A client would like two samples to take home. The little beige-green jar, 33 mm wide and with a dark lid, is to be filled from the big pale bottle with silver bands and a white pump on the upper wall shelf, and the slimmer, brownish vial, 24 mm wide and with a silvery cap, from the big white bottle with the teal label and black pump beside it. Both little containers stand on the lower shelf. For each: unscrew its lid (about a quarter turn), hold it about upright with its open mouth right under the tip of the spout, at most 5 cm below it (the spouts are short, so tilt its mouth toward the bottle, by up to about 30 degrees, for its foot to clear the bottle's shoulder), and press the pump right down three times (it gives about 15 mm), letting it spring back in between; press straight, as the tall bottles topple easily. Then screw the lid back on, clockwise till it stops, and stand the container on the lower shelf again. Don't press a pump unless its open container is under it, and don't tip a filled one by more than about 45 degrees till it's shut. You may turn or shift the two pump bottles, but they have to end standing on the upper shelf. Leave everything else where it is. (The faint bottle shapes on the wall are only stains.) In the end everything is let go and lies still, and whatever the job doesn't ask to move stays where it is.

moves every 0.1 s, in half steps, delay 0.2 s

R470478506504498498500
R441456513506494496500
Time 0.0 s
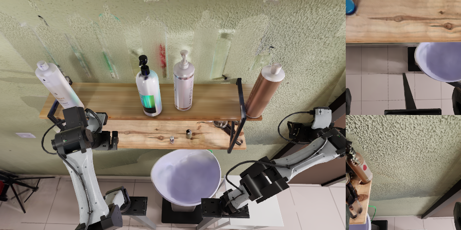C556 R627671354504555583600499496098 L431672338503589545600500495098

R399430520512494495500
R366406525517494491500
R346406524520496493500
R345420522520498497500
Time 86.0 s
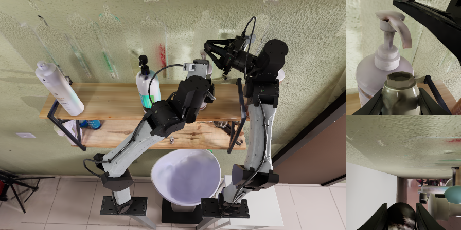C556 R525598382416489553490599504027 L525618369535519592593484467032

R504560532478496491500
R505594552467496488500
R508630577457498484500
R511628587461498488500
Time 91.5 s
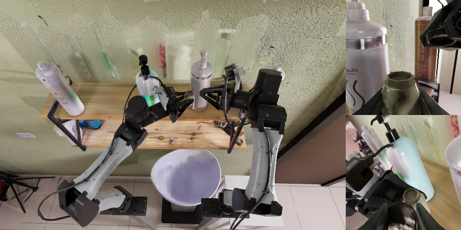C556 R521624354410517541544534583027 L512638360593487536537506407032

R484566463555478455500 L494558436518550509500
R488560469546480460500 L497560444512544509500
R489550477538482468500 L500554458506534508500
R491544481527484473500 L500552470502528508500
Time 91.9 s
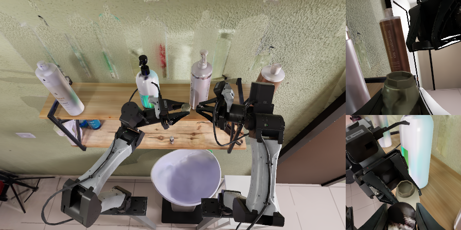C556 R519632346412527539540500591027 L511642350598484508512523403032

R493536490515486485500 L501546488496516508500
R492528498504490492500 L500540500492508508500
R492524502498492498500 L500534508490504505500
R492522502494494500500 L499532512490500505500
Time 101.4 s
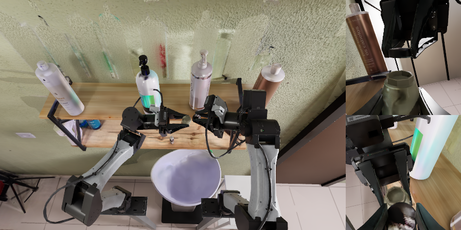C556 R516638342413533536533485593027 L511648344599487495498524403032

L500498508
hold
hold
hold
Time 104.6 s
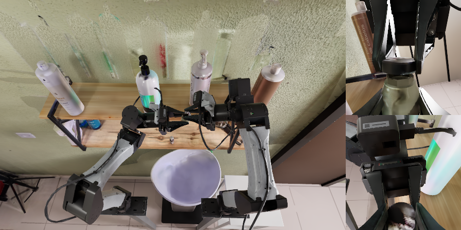C556 R508639345409535520514482597027 L511648346599487496499523403032

R506504500
R504506500
R500510500
R500516500
R500516500
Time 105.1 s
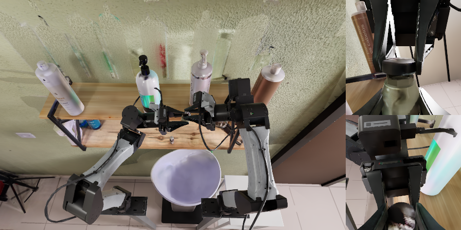C556 R508639346409536520513480597027 L511648346599487496499523403032

R500518498 L500498494
R502518500494502500500 L502492492502500500500
R504516500494504498500 L503486488504500498500
R504520502490504495508 L501480488506500496500
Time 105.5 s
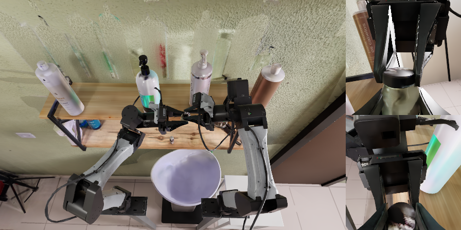C556 R507642347409535520513479597027 L510649347599487497500522402032

R506522504490506495500 L499472484510500495500
R506520506486506495500 L499472484510500495500
R508520506482508497500 L499472484510498495500
R506520506480510499500 L499472486510492493500
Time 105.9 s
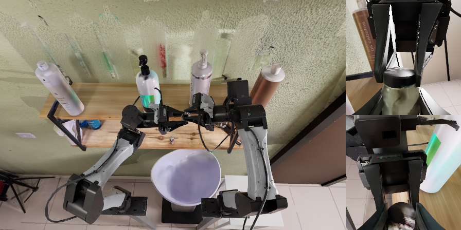C556 R508642347409536520514480597027 L510649347599488497500522402032

R504518506478512499500 L499472486511488491500
R504520506478518501500 L499470486511478489500
R504522506480522501500 L499472486511472487500
R504524504480526503500 L499472486513466485500
R504526504476528503500 L497472486515464485500
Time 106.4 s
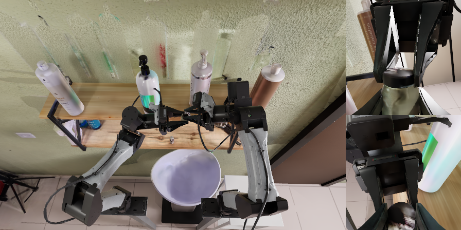C556 R508641347409534524519482597027 L510648347599485505508523403032

R504528506474532503500 L497474488515462485500
R502530508474534505500 L495474490515458485500
R502528508476538507500 L494480494513450483500
R502526506475542509500 L494486498511444483500
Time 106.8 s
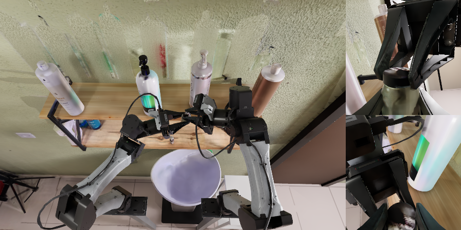C556 R508641346412530538533482592027 L511647347594479526530525408032

R500522504477544509500 L494494502509440484500
R500516502479544511500 L494504508509436486500
R498514502481542513500 L493508512509434488500
R500518504481540513500 L491516516505434490500
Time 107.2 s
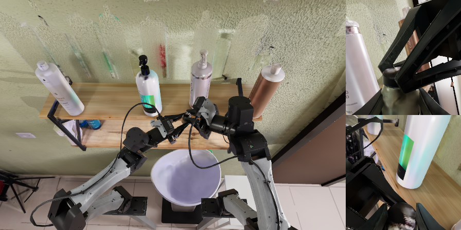C556 R509639346422526557554482582027 L511646346581469550558525423032

R500522506479536513500 L491518516502438494500
R500524506479534513500 L493522516502444498500
R500526506479528511500 L493522516502452500500
R500526504479524509500 L493522514502458504500
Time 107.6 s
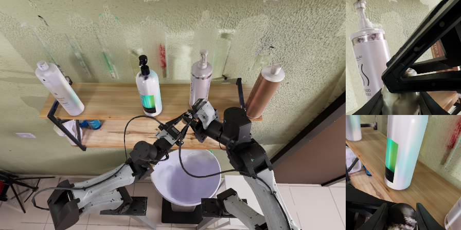C556 R509638346431524569567486573027 L511645346562461568578522441032

R500522500482516507504 L495522512500470506500
R500516498484508507500 L496520508499480510500
R500502494486504505500 L496518508499488510500
R503488490488502505500 L498518508499490510500
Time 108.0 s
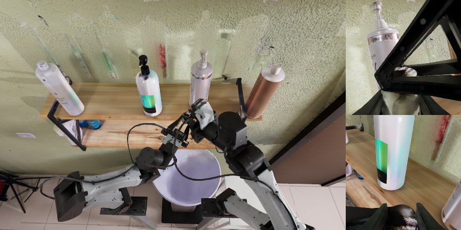C556 R509639346437524574574489566027 L511646347552459575585520452032

R502486492488502505500 L498516506500492508500
R500486492492502508500 L498516508500492508500
R503486490493502510500 L500516506500492508500
R503486490493502510500 L500516506500494508500
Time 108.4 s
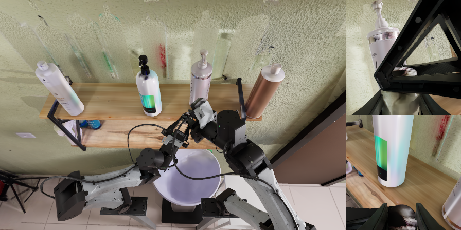C556 R509639346438528573574490567027 L511646347551459575586521453032

R503486490495502510500 L500516506500496506500
R503486490496502508500 L500514506498496506500
R502486492496502508500 L502512504
R502486494498500508500 L502510504
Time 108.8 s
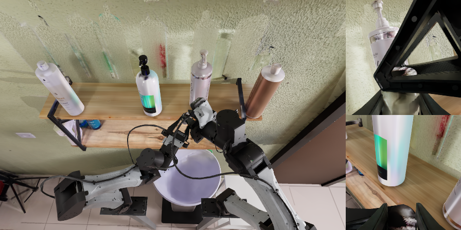C556 R509640346438529573574491566027 L511646347551459576586523455032

R500488494500500508500 L502510504
R500488494 L502510504
R500490494 L502508504
R500490494 L502506502
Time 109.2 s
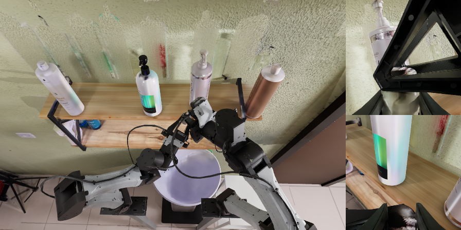C556 R509640347439530573575494566027 L511646347550459576586523455032

R500490494 L500506502
R500490494 L500506502
R500490494 L500506502
R500490494 L500506502
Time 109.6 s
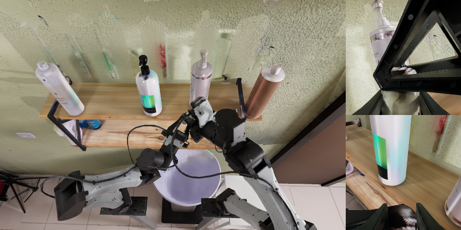C556 R509640347439530573575495565027 L511646347550459576586523455032

R500492494 L500506502
R500492494 L500504502
R500492494 L500506502
R500492494 L500506502
R500492496 L500506502
R500494496 L500506504
R500494496 L500506504
R500494496 L500506504
R500494498 L500506504
R500496498 L500508504
R500496498 L500508504
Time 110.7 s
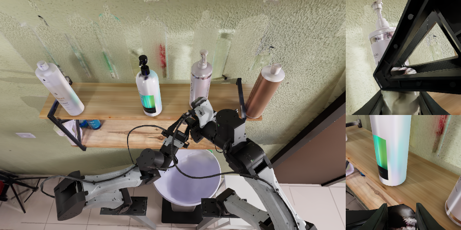C556 R509639346438529573576495565027 L511646346551459576586524455032

L500508506
L500508506
L500508506
R496512504 L500510506496500500531
R491528510 L500510506496500498531
R495550516494502492500 L496500492500506496517
R492586540483508479500 L489474473507510488500
